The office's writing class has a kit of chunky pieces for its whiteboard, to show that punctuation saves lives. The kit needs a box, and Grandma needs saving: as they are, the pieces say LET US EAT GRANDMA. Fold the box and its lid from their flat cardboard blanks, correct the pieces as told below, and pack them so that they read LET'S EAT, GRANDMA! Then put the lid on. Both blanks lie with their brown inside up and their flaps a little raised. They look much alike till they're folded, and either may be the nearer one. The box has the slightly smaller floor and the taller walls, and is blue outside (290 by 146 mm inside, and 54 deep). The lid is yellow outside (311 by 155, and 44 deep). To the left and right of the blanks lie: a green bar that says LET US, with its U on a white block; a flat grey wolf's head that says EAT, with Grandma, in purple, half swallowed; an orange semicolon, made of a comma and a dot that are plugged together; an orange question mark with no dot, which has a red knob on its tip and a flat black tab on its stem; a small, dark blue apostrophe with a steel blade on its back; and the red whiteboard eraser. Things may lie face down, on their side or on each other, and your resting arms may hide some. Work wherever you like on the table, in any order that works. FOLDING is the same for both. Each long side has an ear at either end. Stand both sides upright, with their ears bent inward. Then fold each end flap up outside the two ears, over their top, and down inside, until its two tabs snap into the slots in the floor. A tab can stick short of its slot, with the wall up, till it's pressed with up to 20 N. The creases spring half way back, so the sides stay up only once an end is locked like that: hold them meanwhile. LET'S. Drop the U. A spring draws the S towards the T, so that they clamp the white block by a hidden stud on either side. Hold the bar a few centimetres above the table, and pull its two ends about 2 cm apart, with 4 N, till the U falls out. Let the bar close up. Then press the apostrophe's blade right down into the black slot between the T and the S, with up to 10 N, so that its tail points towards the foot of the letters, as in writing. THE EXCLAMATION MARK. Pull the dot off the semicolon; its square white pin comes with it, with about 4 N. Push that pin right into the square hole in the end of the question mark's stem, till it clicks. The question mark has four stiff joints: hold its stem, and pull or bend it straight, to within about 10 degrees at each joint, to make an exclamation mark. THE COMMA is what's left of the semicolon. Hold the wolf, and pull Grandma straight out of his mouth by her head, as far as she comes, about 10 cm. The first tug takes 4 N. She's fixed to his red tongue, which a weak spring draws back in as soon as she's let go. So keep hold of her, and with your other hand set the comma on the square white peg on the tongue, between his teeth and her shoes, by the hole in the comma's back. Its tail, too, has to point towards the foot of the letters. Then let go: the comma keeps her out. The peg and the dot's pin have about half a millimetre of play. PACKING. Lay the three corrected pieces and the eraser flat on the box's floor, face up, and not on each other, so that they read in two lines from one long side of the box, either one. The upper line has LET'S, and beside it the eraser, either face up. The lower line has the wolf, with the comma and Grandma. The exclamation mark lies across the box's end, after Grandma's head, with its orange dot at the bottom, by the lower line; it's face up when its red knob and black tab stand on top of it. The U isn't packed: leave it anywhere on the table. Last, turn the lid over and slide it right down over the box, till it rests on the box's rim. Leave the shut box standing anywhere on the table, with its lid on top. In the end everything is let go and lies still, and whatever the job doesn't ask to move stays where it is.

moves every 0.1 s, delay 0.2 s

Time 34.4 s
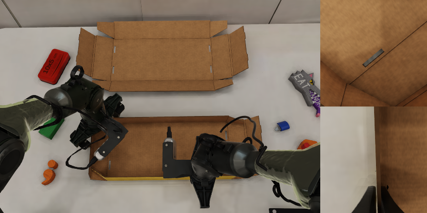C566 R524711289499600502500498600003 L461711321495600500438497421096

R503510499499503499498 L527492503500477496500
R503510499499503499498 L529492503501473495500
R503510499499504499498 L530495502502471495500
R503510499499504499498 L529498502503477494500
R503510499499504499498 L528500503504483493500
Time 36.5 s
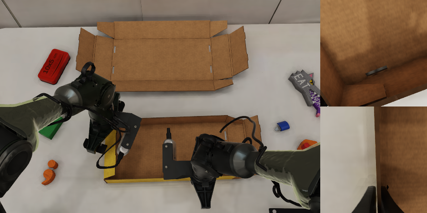C566 R525711289499600502499498600003 L466708318494600493469491405094

R503510500499504499498 L511500509504499496500
R503510499499504499498 L511500509504498496500
R503510499499504499498 L511500509504498496500
R503510499499504499498 L511500509504498496500
R503510500499504499498 L511500510504499496500
R503510500499504499498 L511500510504499496500
R503510499499504499498 L510497508498494492500
R503510500499504499498 L508493507492490487500
R503510499499504499498 L507489506487486484500
R503510499499504499498 L506486505484484483500
R503510500499504499498 L508488505488482488500
R503510500499504499498 L510490506493482492500
R503510499499504499498 L510494507498482497500
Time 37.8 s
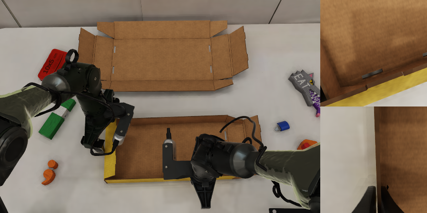C566 R525711289499600502499498600003 L467706317512596476481478404094

R503510499499504499498 L510495507499481498500
R503510500499504499498 L508501507504487498500
R503510499499504499498 L505506508509495498500
R503510499499504499498 L503508508511500498500
R503510500499504499498 L501508508510504499500
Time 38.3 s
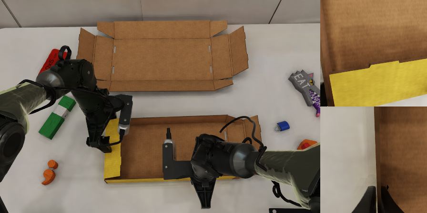C566 R525711289499600502499498600003 L469706317518595476497477403094

R503510500499504499498 L500506508507503499500
R503510499499504499498 L499505508506503500500
R503510499499504499498 L498505509505501500500
R503510500499504499498 L498505509504501500500
R503510500499504499498 L498504509504501500500
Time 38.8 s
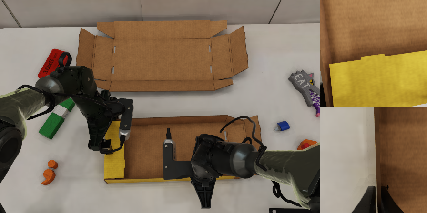C566 R525711289499600502499498600003 L470707317519596481495481402094

R503510500499504499498 L498504509504501500500
R503510499499504499498 L498504509504501500500
R503510499499504499498 L498505509504501500500
R503510500499504499498 L498504509504501500500
R503510500499504499498 L498504508504501500500
R503510500499504499498 L498504507504501500500
R503510499499504499498 L498504507504501501500
R503510499499504499498 L498504507503501501500
R503510500499504499498 L498504507503500501500
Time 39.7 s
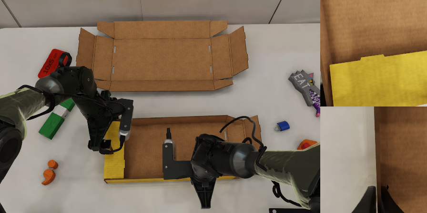C566 R525711289499600502499498600003 L470707317519596481494482402094

R503510500499504499498 L498504507503500501500
R503510499499504499498 L495503507504494502500
R503510499499504499498 L493503506505487503500
R502510500499504499498 L491503504505481504506
R503510500499504499498 L490502504505478504506
R503510500499504499498 L489501505503477505500
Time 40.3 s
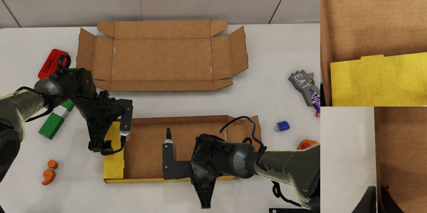C566 R525711289499600502499498600003 L469707316519597484503483401096

R503510499499504499498 L488500505502476506500
R503510499499504499498 L486500504501475507500
R503510500499504499498 L485499503500474507500
R503510500499504499498 L484499502500474507500
R503510500499504499498 L485499502500474507500
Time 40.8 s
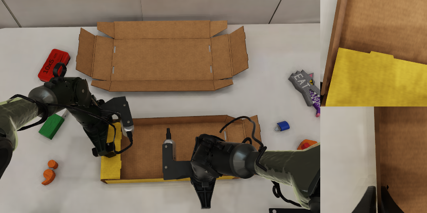C566 R525711289499600502499498600003 L466708315516598490538484409100

R503510500499504499498 L485499502500474506500
R503510500499504499498 L486499503500475506500
R503510500499504499498 L487499504500475506500
R503510500499504499498 L487498504500475506500
R503510500499504499498 L494499504500485503485
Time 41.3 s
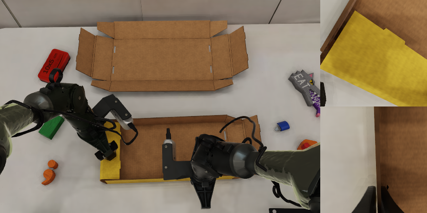C566 R525711289499600502499498600003 L462708312511599488567484428100

R503510500499504499498 L501499504500494500485
R503510500499504499498 L506500504500502498477
R503510500499504499498 L507501505500504497484
R503510500499504499498 L508501505500506496477
R503510499499504499498 L509502505500506496484
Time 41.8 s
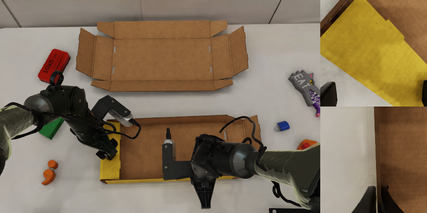C566 R525711289499600502499498600003 L464708309513598484571479433068

R503510500499504499498 L508505506504497501490
R503510500499504499498 L507508507508488506500
R503510500499504499498 L507510505510480510495
R503510500499504499498 L506509505512477511500
R503510500499504499498 L504505508510472509491
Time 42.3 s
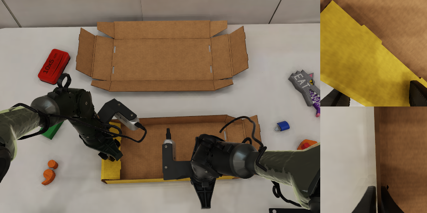C566 R525711289499600502499498600003 L467710307511598486576482437053

R503510500499504499498 L502501510509468506493
R503510500499504499498 L502499511507465504489
R503510500499504499498 L502499511507464503492
R503510500499504499498 L502498512507464503489
R503510500499504499498 L502498513507464503492
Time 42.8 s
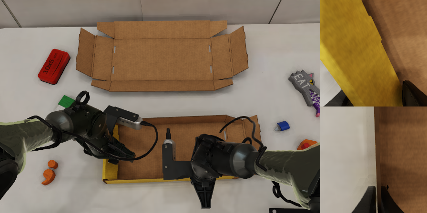C566 R525711289499600502499498600003 L468713304501600492597498477036

R503510500499504499498 L503497514507475502500
R503510500499504499498 L502496515507486500500
R503510500499504499498 L502496515506494499500
R503509500499504499498 L502496515506497498500
R503510500499504499498 L503496514506498498500
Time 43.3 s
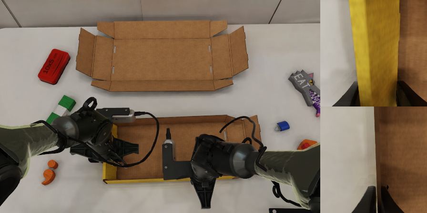C566 R525711289499600502499498600003 L468714303497600494600503501031

R503510500499504499498 L503496514505498498500
R503510500499504499498 L502496514505498498500
R503510500499504499498 L502496515505499498500
R503510500499504499498 L502496514505499498500
R503510500499504499498 L503496514505499498500
R503510500499504499498 L503496514505499498500
R503510500499504499498 L503496514505499498500
R503510500499504499498 L502496514505499498500
R503509500499504499498 L501496514508499498489
R503510500499504499498 L500496512510499498489
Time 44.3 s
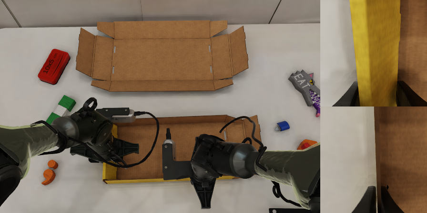C566 R525711289499600502499498600003 L468714304498600495600502502029

R503510499499504499498 L498497510511499499484
R503510499499504499498 L498496509512498499489
R503510499499504499498 L499496509512498498484
R503510499499504499498 L500496508512499498487
R504510499499504499498 L502496508509499498493
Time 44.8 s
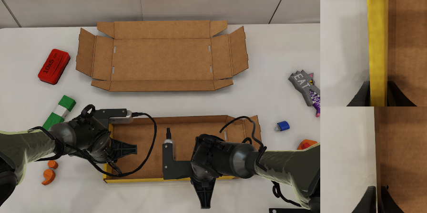C566 R524711289499600502499498600003 L466714305497600505600503503008

R503510499499504499498 L502497508506499498493
R503510499499504499498 L502498508504499498493
R503510499499504499498 L502498508504499498493
R503510499499504499498 L503498508504499498493
R503510499499504499498 L503498508504499498493
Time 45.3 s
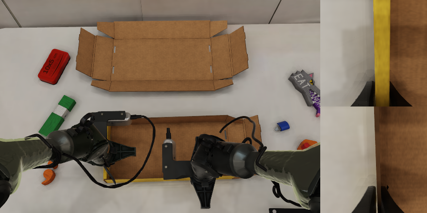C566 R524711289499600502499498600003 L466714304497599510600503503008

R503510499499504499498 L503497508503499498493
R503510499499504499498 L502498508503499498493
R503510499499504499498 L502498507503500498493
R503510499499504499498 L503498508503499498493
R504510499499504499498 L503497508503499498493
R503510499499504499498 L502498507503499498493
R503510499499504499498 L503498508503499498493
R504510499499504499498 L503498507503499498493
R503510499499504499498 L503498507503499498493
R503510499499504499498 L502498508503499498493
R504510499499504499498 L502497508503499498493
R502505500499502500498 L502497507503499498493
R500500500500500500498 L502498506503499498493
R500501500500500500528 L502498506503499498493
R501502500500500500528 L502498505503499498493
R501501500500500500519 L501498505503500498493
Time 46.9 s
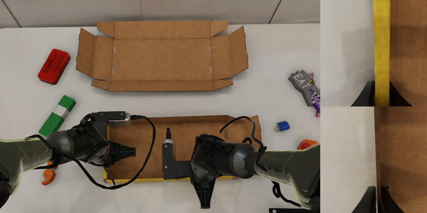C566 R525711289499600502499498600019 L466714304497599511600503503008

L501498505503500498493
R500484501500500500511 L501498504502500498493
R500469501500500500511 L501498503
R499471501500501501506 L500498503
R499469503501500501511 L500498503
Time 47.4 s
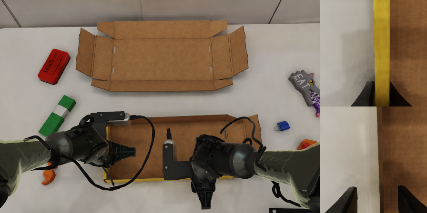C566 R525708289500600502499498600040 L466713304498599511600502503008

R501467505501500501510 L500499503
R505469510500500501507 L500499502
R509474514 L500499502
R513483518 L491498502
R516488520500499500500 L482498503502499500493
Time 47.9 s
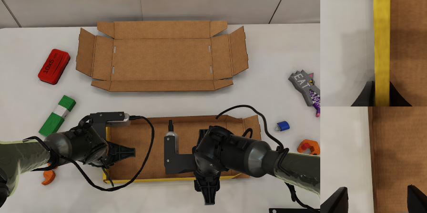C566 R527699291499600502500498600052 L465713304498599512600502503008

R518491521501499500505 L476498503
R519491521501499500505 L475497505502500501493
R519491521501499501505 L484497507
R520491520 L493496508503501500493
R521491520 L500496508503501499493
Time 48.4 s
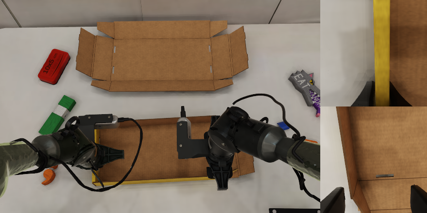C566 R535698298501600501500499600057 L457714303495599510600504505008

R521491519 L501496508503501499493
R522491518501499501505 L501503507503501499493
R522491517501499501505 L501509507503501499493
R523491516501499501505 L501508507503501498493
R523491515 L501507507
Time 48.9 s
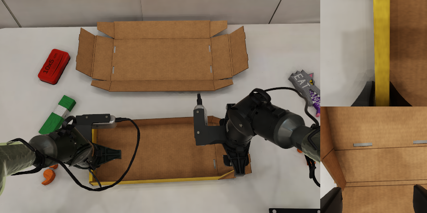C566 R545697305500600501499499600063 L457714303496599511600504504008

R515492511 L501507507
R514492509 L501506507
R514492509 L501506506
R515492509 L501507506
R510492507 L501506507
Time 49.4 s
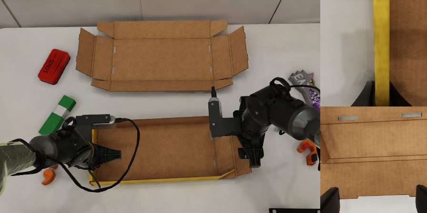C566 R553697309500600500499500600065 L457714303496599512600504504008

R508492506501499500505 L501506507
R507492505501500500505 L501507506
R508492506 L501506506
R509492506 L501506506
R509492506 L501506507
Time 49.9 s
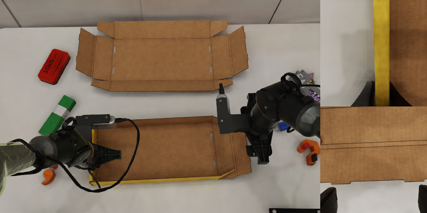C566 R556696310500600500499500600070 L457714303496599512600504504008

R509492506 L501506507
R506492505 L501507506
R503492504 L501506506
R501493503 L501506507
R500493503 L501506507
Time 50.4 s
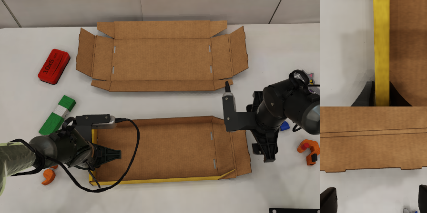C566 R559696311500600500498500600070 L457714303496599512600504504008

R500493503 L501507506
R500493503 L502506506
R500493503 L501506506
R500493503 L501506507
R500494503 L501506507
R500496502 L501506507
R500498501 L501506506
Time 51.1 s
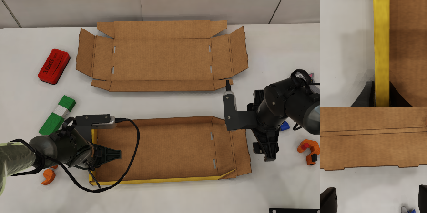C566 R559695312500600501498499600070 L457714303496599512600504504008

L502506507
L501507506
L501506506
R507502501500499500500 L499508501
R514506502 L497510495
R512505502 L498509496
R507505500 L498509497
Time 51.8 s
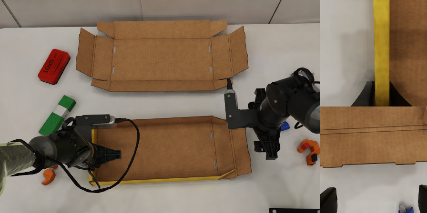C566 R561694312500600501498499600070 L457714303497599513600503504008

R501518498 L497509498
R499531498 L497509498
R499538498 L498509497
R499537498 L498509497
R499532498 L498509498
